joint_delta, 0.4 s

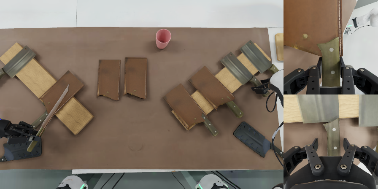R joints 13 22 -39 -113 26 131 -74, 578 -630 39, 9 8 -99, 56 -83 -2, 64. L joints -7 -2 34 -128 -32 75 75, 339 447 169, -31 -80 -51, -44 -36 83, 35. Camera 436 -8 860, 12 0 -99, -1 -100 0

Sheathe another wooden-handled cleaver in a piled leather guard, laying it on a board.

R489513510508517510478499 L478564486515576518524466
